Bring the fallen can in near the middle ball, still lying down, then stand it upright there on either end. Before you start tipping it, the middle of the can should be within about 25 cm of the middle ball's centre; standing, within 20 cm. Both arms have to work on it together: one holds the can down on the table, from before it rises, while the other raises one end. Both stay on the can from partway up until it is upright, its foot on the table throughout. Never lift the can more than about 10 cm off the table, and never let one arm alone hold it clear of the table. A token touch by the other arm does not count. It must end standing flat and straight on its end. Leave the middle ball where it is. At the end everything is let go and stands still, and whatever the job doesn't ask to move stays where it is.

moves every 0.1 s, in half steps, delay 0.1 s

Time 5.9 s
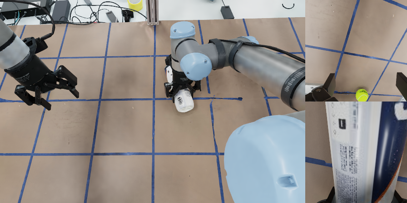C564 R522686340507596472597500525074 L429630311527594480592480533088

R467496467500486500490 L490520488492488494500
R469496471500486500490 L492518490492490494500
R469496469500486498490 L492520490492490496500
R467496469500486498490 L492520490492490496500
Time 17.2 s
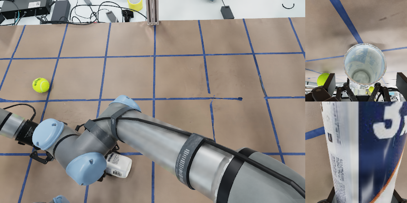C564 R456686275532594490531499595073 L419677288575561476531500595087

L534526491
L534526489
L536528489
L532524489
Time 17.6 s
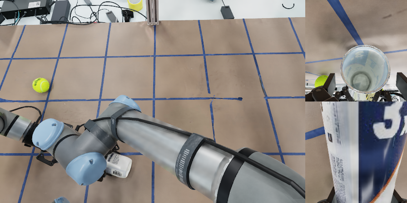C564 R456686275532594490531499595073 L423680286575561476531500595087

L532524489
L530524489
L528522491
L526520491
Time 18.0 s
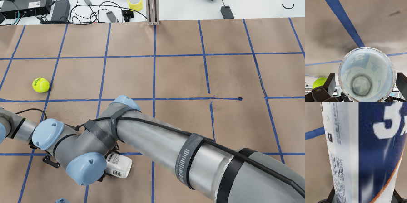C564 R456686275532594490531499595073 L427683285575561476531500595087

L520516493
L516514496
L512510496
L508508498
